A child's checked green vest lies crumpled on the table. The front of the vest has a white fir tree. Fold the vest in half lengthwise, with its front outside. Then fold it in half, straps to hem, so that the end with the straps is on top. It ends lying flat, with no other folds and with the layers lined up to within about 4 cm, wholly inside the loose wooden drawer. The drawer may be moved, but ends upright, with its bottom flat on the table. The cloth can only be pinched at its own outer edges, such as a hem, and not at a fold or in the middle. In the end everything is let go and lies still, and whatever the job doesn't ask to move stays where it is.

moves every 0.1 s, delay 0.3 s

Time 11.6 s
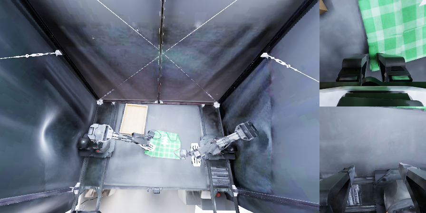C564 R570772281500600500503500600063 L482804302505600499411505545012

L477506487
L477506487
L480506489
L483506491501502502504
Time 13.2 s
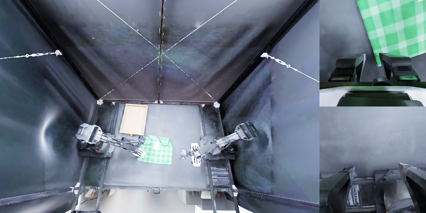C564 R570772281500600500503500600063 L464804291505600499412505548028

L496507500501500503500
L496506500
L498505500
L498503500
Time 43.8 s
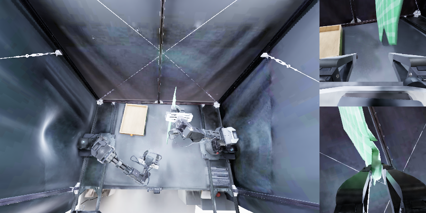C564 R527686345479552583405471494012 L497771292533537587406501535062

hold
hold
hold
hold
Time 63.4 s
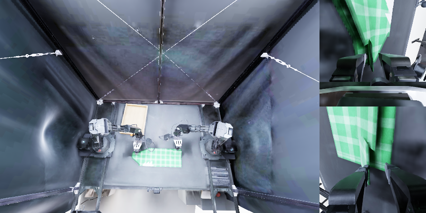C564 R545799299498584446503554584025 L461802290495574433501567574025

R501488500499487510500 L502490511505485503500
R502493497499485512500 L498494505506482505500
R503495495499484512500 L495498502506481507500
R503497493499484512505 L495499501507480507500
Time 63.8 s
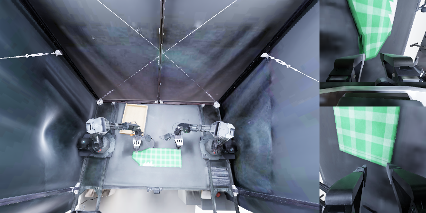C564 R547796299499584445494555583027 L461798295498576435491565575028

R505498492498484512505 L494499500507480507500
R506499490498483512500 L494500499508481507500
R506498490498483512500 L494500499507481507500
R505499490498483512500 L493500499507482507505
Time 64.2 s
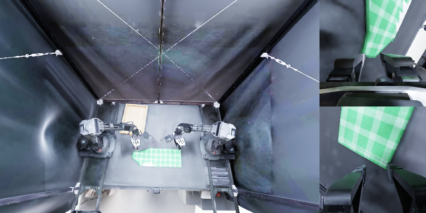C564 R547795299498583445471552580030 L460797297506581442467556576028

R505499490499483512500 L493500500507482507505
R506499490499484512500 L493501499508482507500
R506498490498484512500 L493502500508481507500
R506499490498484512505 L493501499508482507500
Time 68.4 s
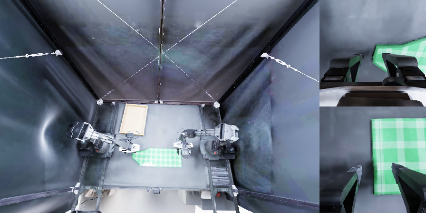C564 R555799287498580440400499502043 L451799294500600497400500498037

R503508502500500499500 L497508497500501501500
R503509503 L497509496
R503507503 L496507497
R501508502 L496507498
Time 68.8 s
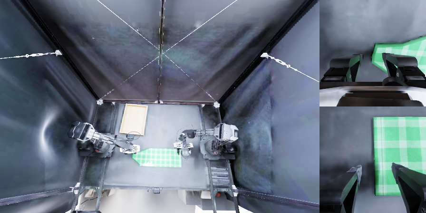C564 R555801287498580441400499501043 L452801293501600497400501498037

R501509502 L495508499500502501500
R501509502 L495509500
R501509502 L494509500
R501510502 L494510500
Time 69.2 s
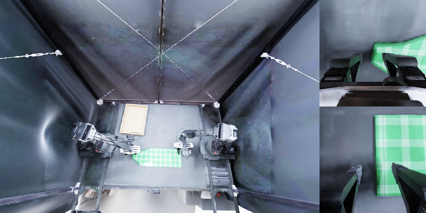C564 R556802287498580441400499501043 L452803292501600497400501499037

R501510502 L493510500
R501510501 L494510500
R501510502 L494510500
R501510502 L494509500
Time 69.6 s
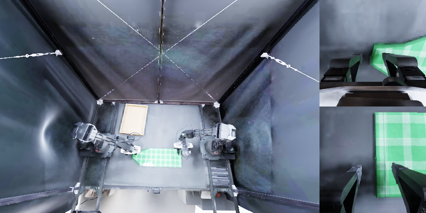C564 R556805287498580441400499501043 L453805292501600497400501499037

R502510502 L493509500
R502510501 L493510500
R501510502 L493509500
R500500500500500500500 L500500500500500500500
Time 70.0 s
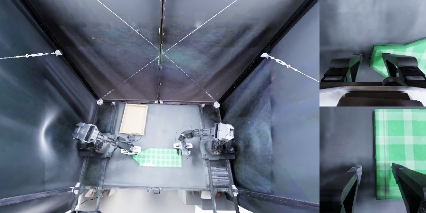C564 R556807287498580441400499501043 L453808292501600497400501499037

R500500500 L500500500
L499500500
hold
R501503502
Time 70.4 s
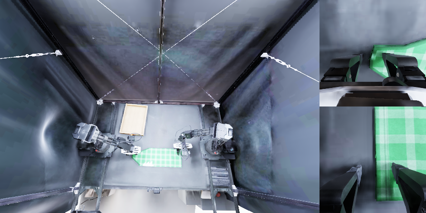C564 R555808287498580440400499501043 L453808292501600497400501499037

R502505503500501498500
R502507502
R502509502
R500500500500500500500 L500500500
R500500500
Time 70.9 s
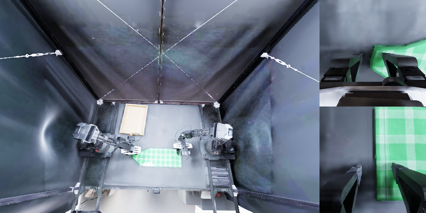C564 R555809287498580440400499501043 L453808292501600497400501499037

hold
hold
hold
R500502501
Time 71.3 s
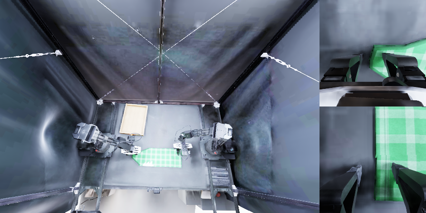C564 R555809287498580440400498501043 L453808292501600497400501499037

R500501501500500500460 L500500500500500500464
R500501501500500500460 L500500500500500500464
R501501500500500500471 L499501500500500500477
R501502500500500500488 L501501500500500499487
R500502500500500500489 L501500501500500499487
R501502500500500500489 L499501501500499500487
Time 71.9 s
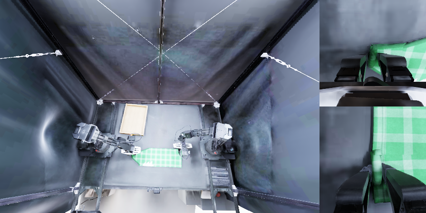C564 R555809287498580440400498501012 L453808291500600497400500499014

R502502500
hold
hold
hold
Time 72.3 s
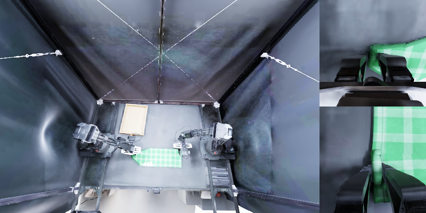C564 R555809287498580440400498501012 L453808291501600497400501499014

R500496500 L500492501
R499490500 L501483501
R497481500 L506466500
R493473500 L514453499
R490473500 L519450498
R489476500 L521452499
R491481499 L518462499
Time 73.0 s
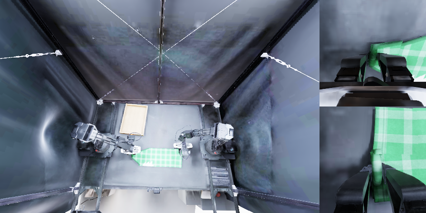C564 R556806287499580440400500501012 L453802292499600497400499499014

R491483499 L517466499
R491484499 L516469498
R491485500 L515470498
R492486500 L514474498
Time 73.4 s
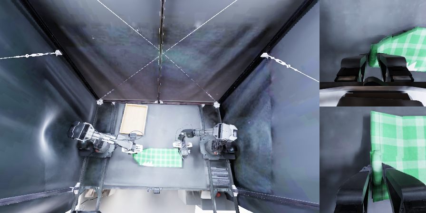C564 R554800287499580440400500501012 L458789292499600497400499498014

R492488499 L512478499
R493489499 L511480498
R493490499 L509483498
R494490499 L508485498
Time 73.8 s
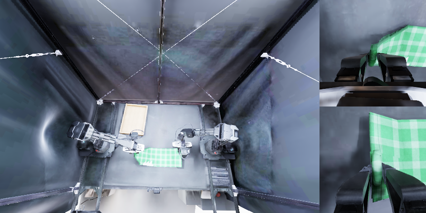C564 R552797287499580440400500501012 L461782292499600498400499498014

R493490499 L508486498
R494491499 L508485498
R494491499 L508485499
R494491499 L507488499
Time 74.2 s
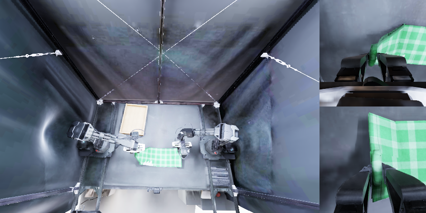C564 R552795288499580440400500501012 L463779292499600498400499498014

R495492499 L505491498
R495493499 L505492498
R495493499 L505493498
R495493499 L505493498
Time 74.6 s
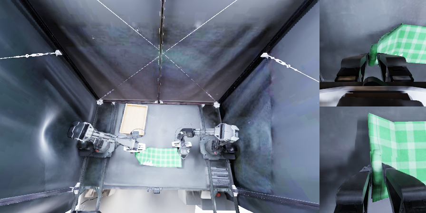C564 R551795288499580440400500501012 L464777292499600497400499498014

R495493499 L504494498
R497496499 L503495499
R498497499 L502496499
R499498499 L501498499
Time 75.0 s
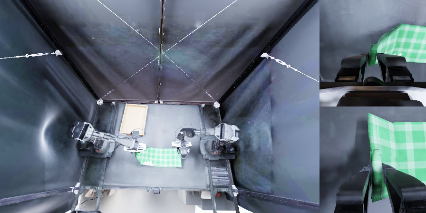C564 R551794287499580440400499501012 L464776292500600497400500498014

hold
hold
hold
hold
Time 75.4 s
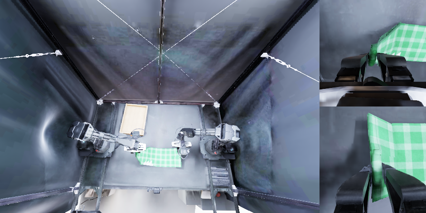C564 R550793287498580440400498501012 L465775291501600497400501498014

R497496501500502500490 L499494504500502500490
R494492501 L499488507500503500490
R487484503500505502490 L496474516501506500490
R482477504501508503490 L494463523501507500490
R478470505501510504490 L492453530501509500490
R475467506501511504490 L492449534501510500490
R475472507500511504490 L493455535501510500490
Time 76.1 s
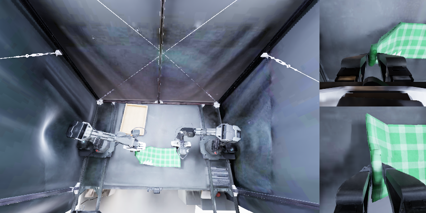C564 R547789288495580440400498505012 L464769294500600497400501505014

R477478508500511503490 L493465534501510500490
R478482508501511503490 L494471532501509500490
R477485510501512502490 L494476534501510500490
R476488511501512502490 L495479538501510500490
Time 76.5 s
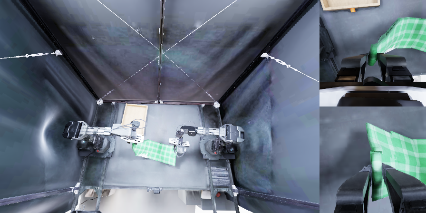C564 R539779289484580442402494518012 L462753305500600498402500519014

R476490512501513502490 L496481540501510500490
R483495509501509502490 L497488527501506500490
R483497510501509501490 L498490527500506501490
R480495511501511501490 L498489530500509501490
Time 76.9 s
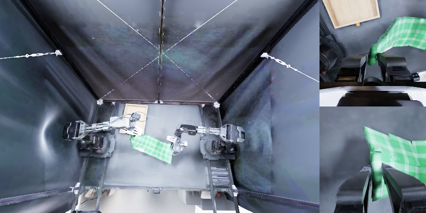C564 R532774291475580445405492531012 L460744317500600498406501534014

R476495512501513501490 L497486538500510501490
R483498509501509501490 L498491528500506501490
R483499510501509501490 L498491528500506501490
R479497511501511501490 L499489531500510500490
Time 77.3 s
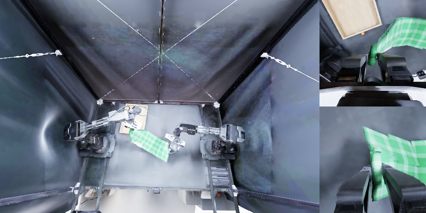C564 R526771294468580449410491543012 L459739327500600499410501545014

R475496512501512501490 L497486539500511500490
R482498509501508501490 L498491528500506501490
R481498509501509501490 L498493528501506501490
R476498511501511501490 L500494532502510501490
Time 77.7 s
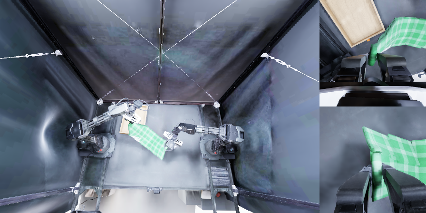C564 R520769297461580454416490554012 L458735338500600499417500555014

R474499513501512501490 L499493536502511501490
R470499515502513501490 L498495540503511501490
R467500518502515501490 L499497542504513502490
R471501516502512501490 L500499535504510502490
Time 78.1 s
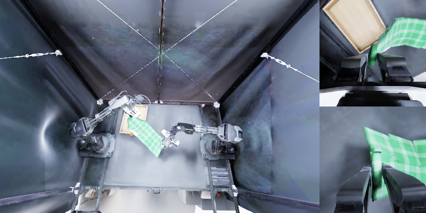C564 R514767300455580460424489564012 L457732348499600501424499565014

R470502517502512502490 L501500536505510501490
R467502518502514502490 L501501539506513501490
R471501516502512501490 L501502535505511501490
R470500517503512502490 L500501537505510501490
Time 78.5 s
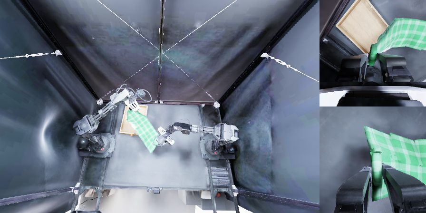C564 R504767305449580468435489576012 L456730361498600505435495576013

R467500519503513502490 L501500540506513501490
R470500517503511502490 L501501535505510501490
R469501519503512502490 L501501536506510501490
R465501522503514502490 L502501538506513500490
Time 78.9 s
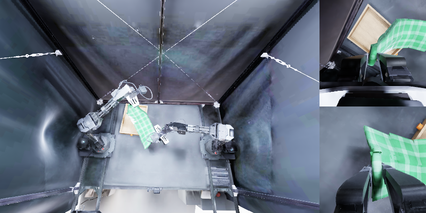C564 R495767311444580478449488585012 L457731373498599511449489585013

R470500519503511502490 L502501532506511500490
R470501521503511503490 L502502530506510500490
R467501524503512503490 L503502530507511499490
R470501523503511503490 L503501527506510499490
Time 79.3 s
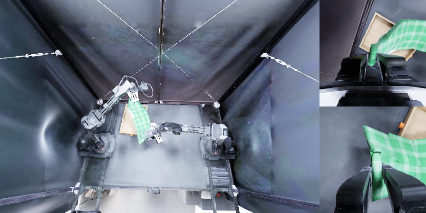C564 R485769317442580488463487592012 L457731385499598518464483592013

R469501524503511503490 L502502529507510499490
R466501527503512503490 L503502530507512499490
R470501525503511503490 L503502527507511499490
R469500527503511503490 L502502527507510499490
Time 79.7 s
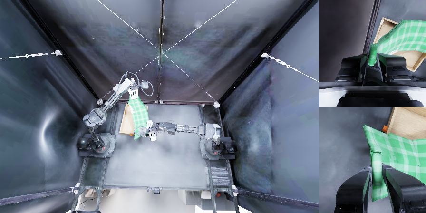C564 R476770324440580498477486596012 L458732394501597524477477595013

R469499528503512503490 L503502528507511499490
R470499526503512503490 L503502526507510499490
R475498524504510503490 L503501523506509498490
R479497520504507503490 L503500519505507498490
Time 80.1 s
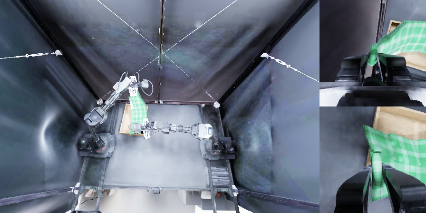C564 R466773331440580507491485598012 L459733403506595531492469595013

R482495518503506503490 L502501516504506499490
R485494516502505503490 L502499513503504499490
R487493514502504502490 L502499511503503498490
R490492512502504503490 L501499509502502498490
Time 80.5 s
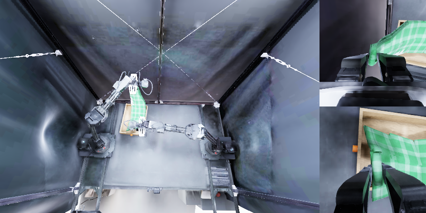C564 R458775338441579516503483598012 L460734410509593536504464593013

R491493510502503503490 L501499508502502498490
R491491511503503503490 L501499507502502499490
R491491511503503503490 L501499508502502499490
R491491511502503503490 L501499508502502499490
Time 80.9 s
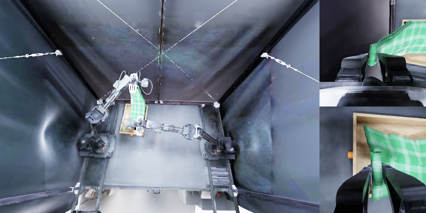C564 R455776340442579519508483598012 L460735413511592538508461592013

R493492510502502502490 L501498506502501498490
R496491508502501502490 L501497504
R497490506502501503490 L500498503
R497490506502501503490 L500498502
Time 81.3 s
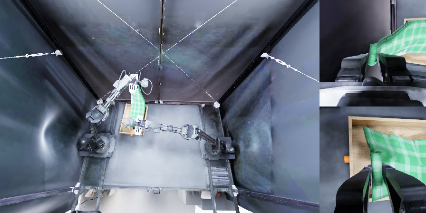C564 R452776342442579521511482598012 L460735415512592538511460591013

R497489507502501503490 L500498502
R498490506502500503490 L500498501
R497491504 L500498501
R499493503
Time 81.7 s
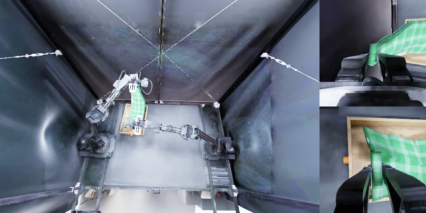C564 R452776342443579522512482598012 L461735415513591539511460591013

R500495502
R500494502
R500495502
R501495502
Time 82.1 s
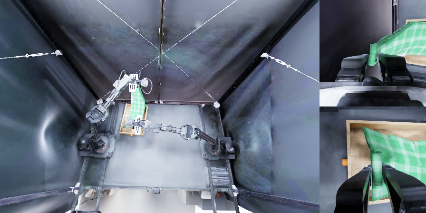C564 R451775343441578522512481597012 L461735415514591539511459591013

R500495501
R500496501
R500496500
R500497500
hold
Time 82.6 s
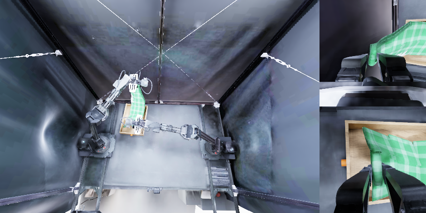C564 R451775343441577523512481597012 L461735415514591539511459591013

hold
hold
hold
R500504500 L499503500
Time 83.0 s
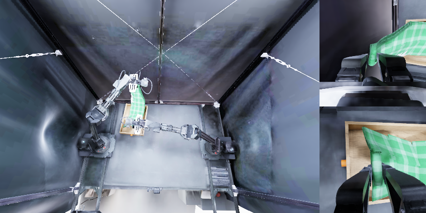C564 R451774343441577523512480597012 L461735415514591539511459591013

R501510501 L499506499
R501522501499500499490 L499515498499500501490
R501531502 L499522497498500502490
R501541502500501498490 L500529497497499503490
R501549503500501497490 L500532496497499503490
R502544501499501496490 L501523496
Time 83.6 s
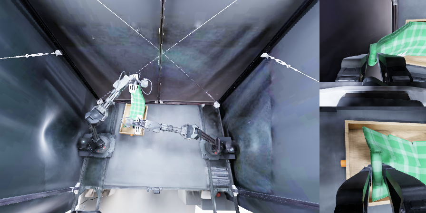C564 R451777344440577523512480597012 L460737415514591539511459591013

R503551500498500495490 L501523496498500502490
R503556502499501496490 L501526495498500502490
R503550502499501496490 L501521495
R504548501499501496490 L502519495498501502490
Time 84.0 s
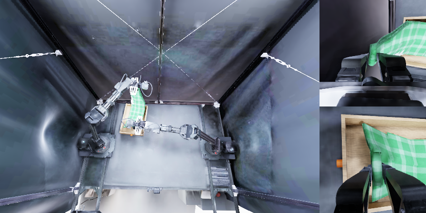C564 R451785345440576523512480597012 L460746415511592537510462592013

R504546501499501496490 L503519495498501502490
R504543500498500495514 L503517494
R505537500498500495500 L503514496
R506523501499501496512 L503509496
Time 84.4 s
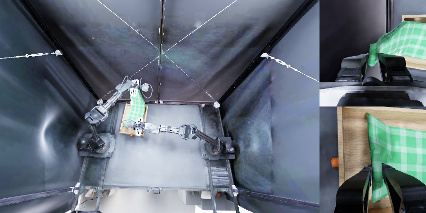C564 R451794346440577524512480597012 L459753414509593535510464593013

R506512501 L503506497
R510499499 L503505496
R514487498 L503504496
R519473497 L503504493
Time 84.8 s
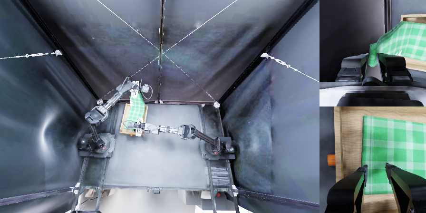C564 R451800346442578523512480597025 L459756414509593535510465593013

R524469496 L502504491499501502490
R523477497 L502502491
R526481496 L501503489
R530483496 L499503487500500502490
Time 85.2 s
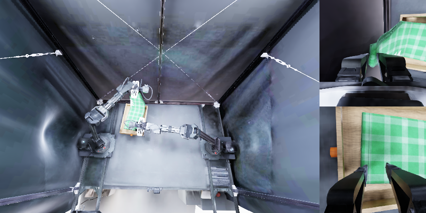C564 R456794345443579523512480597025 L459756413508594534510465593013

R534482494 L500504485
R523489496 L501503489
R524492496 L501503488500500502490
R530491495 L499504487
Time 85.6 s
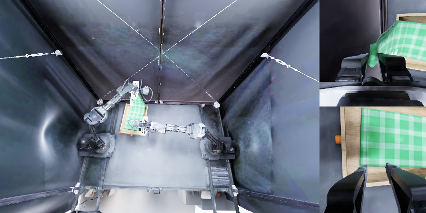C564 R465784343443579523512480597025 L459757410507594534510465593013

R534485493 L500504485
R525491496 L501504488
R526494496498500498500 L500504488499501502490
R532496495497500497500 L499505485
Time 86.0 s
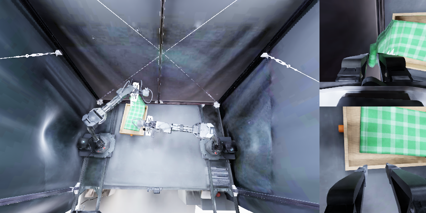C564 R474776342443579523512480597025 L459757406505594535510465593013

R537491494497499496500 L499505482499500503490
R527498495498500496500 L500504487
R528502494496499494500 L500504485
R534504492494499493500 L498505482
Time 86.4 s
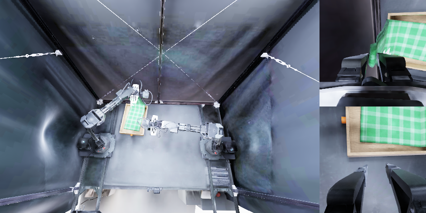C564 R484769340442579522512481598025 L458758402504594534510465593012

R540501492492498492500 L498505478
R529504495494499493500 L500505483
R529506495493499492500 L501505483498501501490
R534506491492498491500 L499506482
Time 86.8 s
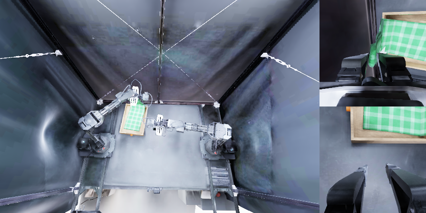C564 R494764337444581518509485598025 L457758397503594534510466593012

R539504490491498491500 L499506477
R528507494493499493500 L499506482
R528508494493499492500 L499510476
R532507491492498491500 L497514469
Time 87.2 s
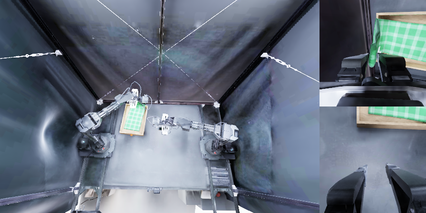C564 R505760335449585511506491599025 L457758391503594534510466594012

R525508493494499492500 L499512474
R515512496495499494500 L499516473502502501490
R508515496496499494500 L497521470505501501490
R507515498496500495500 L497522468505502501490
